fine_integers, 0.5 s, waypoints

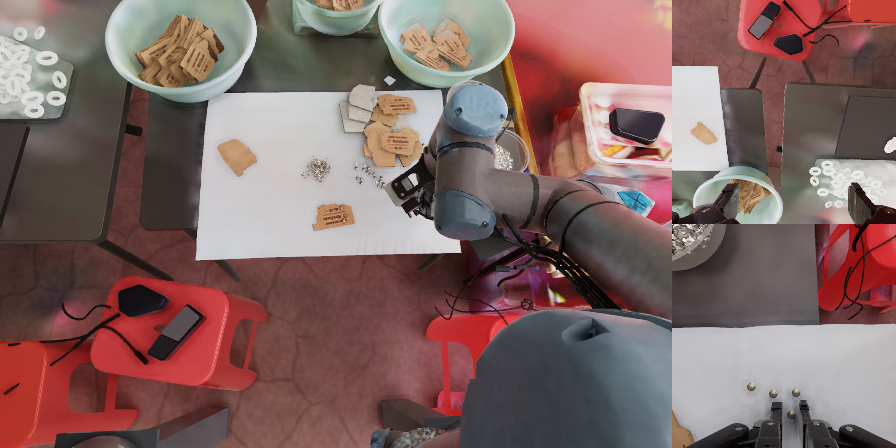R 477 -255 24, 0 1 -100, -100 5 0, 16. L 374 373 418, 45 2 -89, -2 100 1, 87. Camera 178 -44 768, 32 -5 -95, -3 -100 4
47681,-25483,2432,-21687,22718,101,1551,37385,37290,41787,-257,26718,234,8731

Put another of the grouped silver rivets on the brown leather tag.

47584,-25456,2312,-21690,22723,115,1427,37386,37292,41791,-256,26717,236,8734
